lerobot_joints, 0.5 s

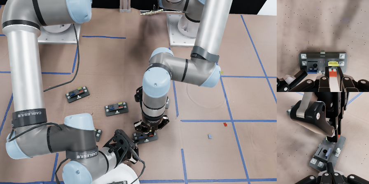R joints 100 -31 53 -85 -51 -130, 654 53 20, -48 56 -68, 76 65 0, 0. L joints -104 -122 -98 -41 95 153, 619 110 42, 15 5 -99, -24 97 1, 16. Camera 871 14 798, -50 6 -86, 2 100 6
{"right_j1.pos": 100.5, "right_j2.pos": -31.0, "right_j3.pos": 52.8, "right_j4.pos": -84.7, "right_j5.pos": -51.2, "right_j6.pos": -130.2, "right_grip.pos": 0, "left_j1.pos": -103.7, "left_j2.pos": -121.7, "left_j3.pos": -98.2, "left_j4.pos": -41.3, "left_j5.pos": 94.9, "left_j6.pos": 152.8, "left_grip.pos": 18}

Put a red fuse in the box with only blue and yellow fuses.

{"right_j1.pos": 100.5, "right_j2.pos": -31.0, "right_j3.pos": 52.8, "right_j4.pos": -84.7, "right_j5.pos": -51.2, "right_j6.pos": -130.2, "right_grip.pos": 0, "left_j1.pos": -103.6, "left_j2.pos": -121.8, "left_j3.pos": -98.6, "left_j4.pos": -40.8, "left_j5.pos": 94.8, "left_j6.pos": 152.9, "left_grip.pos": 33}
